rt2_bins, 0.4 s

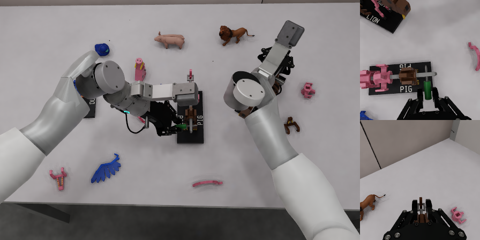R 652 -279 151, 74 -54 -39, -59 -81 -1, 15. L 480 0 89, -2 -56 -83, -100 3 0, 17. Camera 156 -5 848, 41 0 -91, -3 -100 -1

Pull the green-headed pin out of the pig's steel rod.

0 128 128 128 128 128 128 204 128 127 129 127 128 128 255
